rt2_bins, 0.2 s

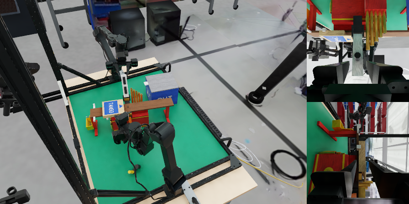R -139 -40 150, -29 96 0, 1 1 100, 31. L -15 174 253, -22 -90 -38, 97 -24 0, 36. Camera -272 -810 1052, 29 64 -71, 91 -41 0

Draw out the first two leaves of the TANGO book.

0 134 125 126 132 131 100 185 128 128 128 128 128 128 140
